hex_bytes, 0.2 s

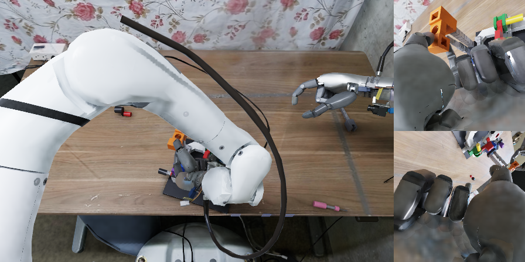R 279 603 464, -66 68 -32, 22 -23 -95, 44, tips -55 -127 240, -53 -181 241, -18 -133 140, 0 -134 138, 15 -145 126. L -49 656 384, -19 6 98, 7 100 -5, 22, tips -60 148 218, -61 180 218, -27 150 121, -12 153 121, 8 162 108. Camera 866, 0 84 55, 100 0 0

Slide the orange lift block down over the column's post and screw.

8008008008008008008438008008008008008008008008008008008008008008007FD819800800800800FFF800800800800800800800800800800800800800800800
